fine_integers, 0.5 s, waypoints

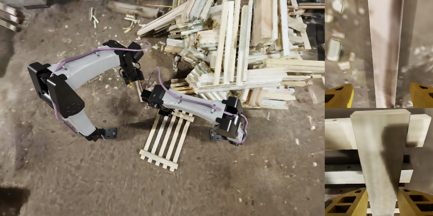R 150 -37 38, -10 -24 -97, 94 -35 -1, 30. L 335 180 49, -4 2 -100, 30 -95 -3, 58. Camera 72 1 606, 16 1 -99, 1 -100 -1
14955,-3745,3832,24472,17077,-3258,3049,33525,18027,4891,-30786,-4786,579,5812

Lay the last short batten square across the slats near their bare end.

15034,-3662,3333,24513,17089,-3192,1622,33839,17693,1491,-30987,-4951,213,5784
